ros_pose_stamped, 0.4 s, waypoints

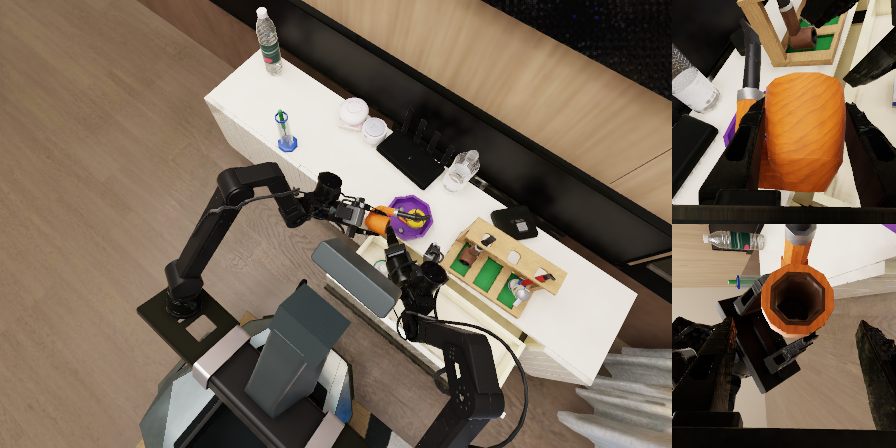R 400 5 313, 58 76 -29, -6 -32 -95, 70. L 421 49 298, 44 -87 -22, -87 -35 -35, 50. Camera 120 -45 1140, 25 21 -94, 64 -77 0
right_pose: {position: {x: 0.4000, y: 0.0050, z: 0.3132}, orientation: {x: -0.779, y: 0.202, z: -0.228, w: 0.548}}
right_gripper: {position: 0.0695}
left_pose: {position: {x: 0.4206, y: 0.0487, z: 0.2982}, orientation: {x: 0.581, y: -0.523, z: 0.583, w: 0.222}}
left_gripper: {position: 0.0499}

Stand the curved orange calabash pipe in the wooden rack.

right_pose: {position: {x: 0.3954, y: 0.0077, z: 0.3160}, orientation: {x: -0.773, y: 0.205, z: -0.222, w: 0.557}}
right_gripper: {position: 0.0696}
left_pose: {position: {x: 0.4185, y: 0.0447, z: 0.3000}, orientation: {x: 0.577, y: -0.520, z: 0.588, w: 0.226}}
left_gripper: {position: 0.0082}
